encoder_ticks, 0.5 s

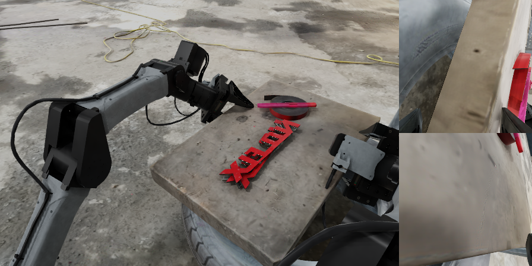R joints -35 76 59 -22 -45 -96, 360 -338 249, 86 26 -44, 50 -27 82, 98. L joints -22 135 134 -43 49 -49, 497 -102 240, 17 -87 -46, 1 -46 89, 65. Camera -126 -109 630, 79 15 -59, 18 -98 0
1647,2912,2717,1802,1533,961,98,1802,3579,3569,1558,2603,1485,65

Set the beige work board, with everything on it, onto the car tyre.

1585,2906,2708,1810,1397,946,96,1717,3635,3671,1576,2618,1440,59
